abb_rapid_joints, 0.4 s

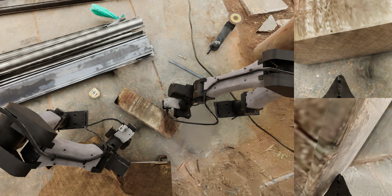R joints 77 105 39 -14 -28 0, -14 -118 90, -41 25 -87, 88 -12 -45, 0. L joints -126 107 43 -27 -48 -77, -48 129 126, 60 -43 -67, -69 -70 -18, 0. Camera -88 65 828, 24 -6 -97, -8 -100 4
T_ROB_R: MoveAbsJ [77.4,104.8,39.3,-14.2,-27.8,0.0], vmax, fine, tool0;
T_ROB_R: g_MoveTo 0.0;
T_ROB_L: MoveAbsJ [-126.0,106.9,42.9,-26.8,-48.3,-77.5], vmax, fine, tool0;
T_ROB_L: g_MoveTo 0.0;

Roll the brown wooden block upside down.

T_ROB_R: MoveAbsJ [81.5,103.5,38.8,-5.9,-30.1,2.4], vmax, fine, tool0;
T_ROB_L: MoveAbsJ [-127.1,106.1,40.0,-21.9,-50.3,-81.2], vmax, fine, tool0;
